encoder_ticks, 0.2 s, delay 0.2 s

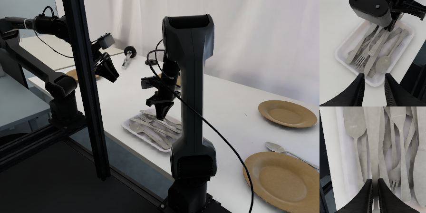R joints 46 103 -65 16 64 -50, 179 -40 94, -16 10 -98, 99 0 -17, 6. L joints -67 36 -33 7 47 -13, 114 128 219, 39 -56 -74, -82 -57 0, 25. Camera -320 -487 510, 65 58 -49, 67 -74 0
2573,3217,1307,2225,2779,1474,6,1289,2458,1676,2123,2581,1895,25

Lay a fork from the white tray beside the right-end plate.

2467,3142,1415,2222,2737,1596,1,1289,2458,1676,2123,2581,1895,25
